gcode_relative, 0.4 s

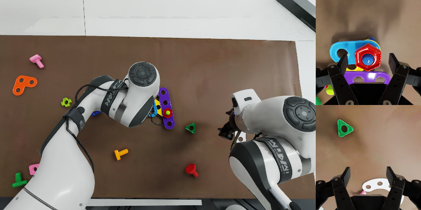R 489 -273 132, 0 -1 -100, 87 -50 0, 74. L 594 42 52, 0 0 -100, 98 21 0, 74. Camera 459 14 760, 15 -2 -99, 0 -100 2

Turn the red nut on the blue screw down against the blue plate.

T1 G91 G1 X0.0 Y0.0 Z0.0 A0.0 B0.0 C0.0 S74.0
T2 G91 G1 X-0.6 Y0.1 Z1.2 A0.0 B0.0 C0.0 S69.9
